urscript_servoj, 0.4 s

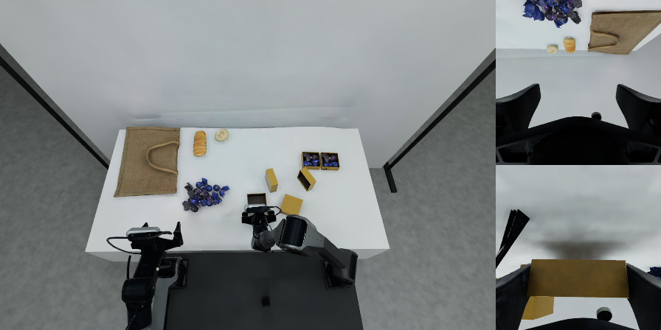R joints 68 130 -51 84 -47 -21, 261 -13 36, 77 4 -63, -5 100 0, 85. L joints -1 1 -28 3 62 -2, 115 311 300, 86 3 -51, -4 100 -1, 100. Camera -116 29 1141, 48 0 -88, 0 -100 0
servoj([1.1817, 2.2752, -0.8883, 1.4578, -0.8152, -0.3629]) # right
rq_move(39) # right
servoj([-0.0121, 0.0196, -0.4911, 0.0442, 1.0897, -0.0264]) # left
rq_move(0) # left

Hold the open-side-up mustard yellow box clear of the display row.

servoj([1.1818, 2.2626, -0.8787, 1.4715, -0.8113, -0.3750]) # right
rq_move(43) # right
